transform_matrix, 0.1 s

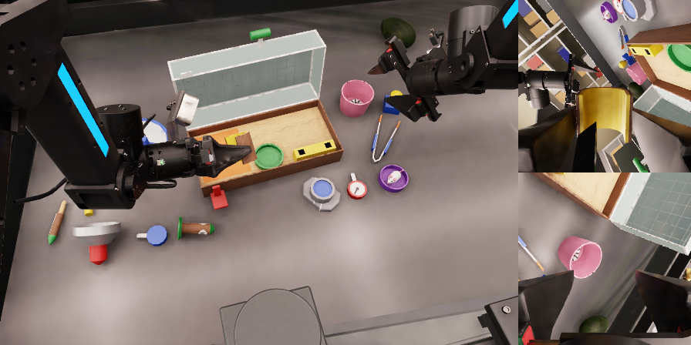R 450 -300 162, 61 29 -73, 58 47 67, 63. L 364 -5 181, 13 -95 -29, 57 31 -76, 50. Camera 32 38 713, 47 -11 -88, -24 -97 0
right matrix: -0.536 0.579 0.614 0.450 0.836 0.467 0.289 -0.300 -0.119 0.669 -0.734 0.162; gripper: 0.063
left matrix: -0.809 0.573 0.130 0.364 0.066 0.308 -0.949 -0.005 -0.584 -0.759 -0.287 0.181; gripper: 0.050

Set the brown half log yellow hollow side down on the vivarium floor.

right matrix: -0.560 0.593 0.579 0.435 0.829 0.407 0.385 -0.274 -0.008 0.695 -0.719 0.168; gripper: 0.064
left matrix: -0.757 0.646 0.099 0.369 0.066 0.226 -0.972 -0.026 -0.650 -0.729 -0.214 0.179; gripper: 0.007
